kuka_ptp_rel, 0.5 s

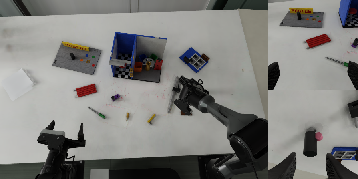R joints 30 98 -49 -46 49 -70, 319 -252 82, 37 -42 -83, 74 67 -1, 43. L joints -5 2 0 -6 29 5, 167 279 141, 88 -7 -46, -11 -99 -6, 100. Camera 4 38 957, 35 -2 -94, -3 -100 1

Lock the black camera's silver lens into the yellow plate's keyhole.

R: PTP_REL {A1 -2.14, A2 2.02, A3 1.09, A4 -2.87, A5 -3.14, A6 1.88}
R: GRIP(42.5)
